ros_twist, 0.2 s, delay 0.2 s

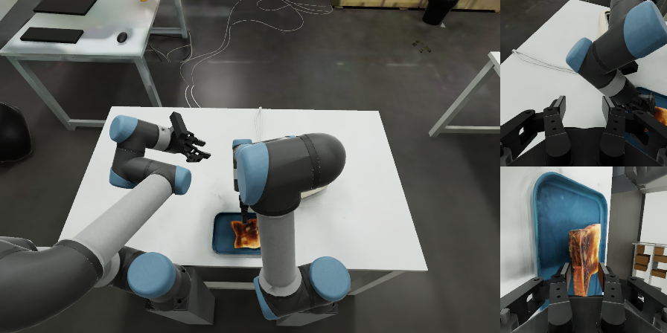R 250 -2 54, -79 -4 -62, -62 -3 79, 36. L 403 141 289, 29 -64 -71, -91 -41 1, 48. Camera -160 -27 1065, 54 1 -84, 2 -100 0

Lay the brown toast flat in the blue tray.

right_twist: {linear: {x: 0.052, y: 0.000, z: 0.183}, angular: {x: 0.00, y: 0.00, z: 0.00}}
right_gripper: {position: 0.036}
left_twist: {linear: {x: 0.000, y: 0.000, z: 0.000}, angular: {x: 0.00, y: 0.00, z: 0.00}}
left_gripper: {position: 0.048}
